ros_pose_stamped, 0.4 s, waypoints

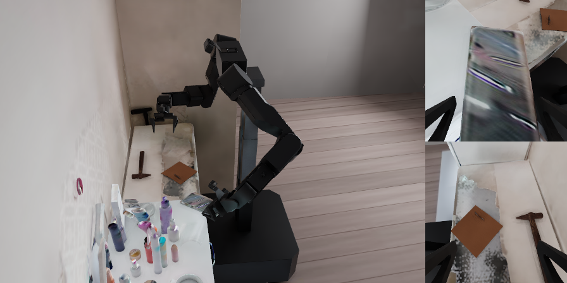R 450 -23 221, 6 74 -66, 100 -10 -2, 99. L 248 506 164, 60 -46 -65, -61 -79 0, 99. Base. Camera 348 1658 1292, -8 -82 -56, -100 9 0
right_pose: {position: {x: 0.4503, y: -0.0226, z: 0.2210}, orientation: {x: -0.678, y: -0.611, z: -0.297, w: 0.282}}
right_gripper: {position: 0.0993}
left_pose: {position: {x: 0.2482, y: 0.5063, z: 0.1645}, orientation: {x: 0.859, y: -0.294, z: 0.398, w: 0.133}}
left_gripper: {position: 0.0994}
base: {forward: 0.0000, left: 0.0000, turn_left: 0.000}

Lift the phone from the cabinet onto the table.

right_pose: {position: {x: 0.4443, y: -0.0232, z: 0.2314}, orientation: {x: -0.677, y: -0.605, z: -0.306, w: 0.286}}
right_gripper: {position: 0.0999}
left_pose: {position: {x: 0.2478, y: 0.5058, z: 0.1626}, orientation: {x: 0.859, y: -0.290, z: 0.401, w: 0.134}}
left_gripper: {position: 0.0993}
base: {forward: -0.0001, left: 0.0000, turn_left: 0.000}
